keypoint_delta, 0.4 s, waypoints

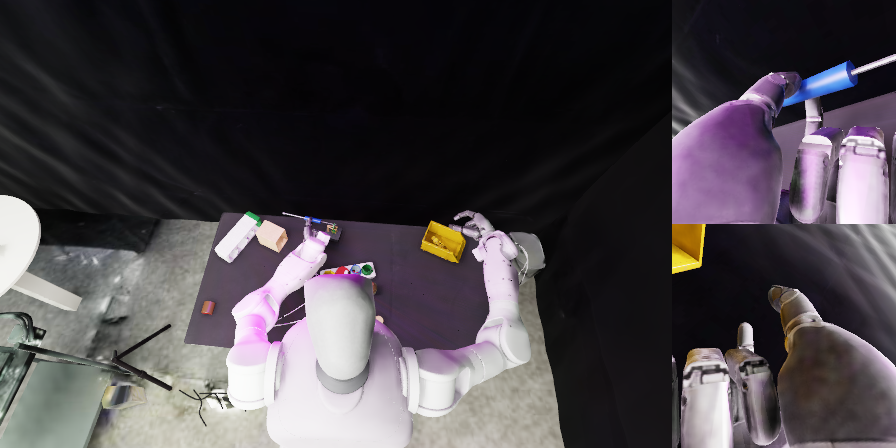R 442 1148 661, -70 61 38, -59 -20 -78, 36, tips -46 -73 199, -44 -118 199, -25 -78 97, -4 -80 91, 14 -84 82. L -122 1267 751, 6 -14 99, 12 98 13, 14, tips -39 90 190, -40 115 191, -22 83 95, -3 85 90, 15 90 78. Camera 1357, -1 87 50, 100 1 0

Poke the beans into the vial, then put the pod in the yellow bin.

R500500500503501503497499496t500499500i500501500r500500500l500500500 L514497495497487499501513502t500500500i500500500
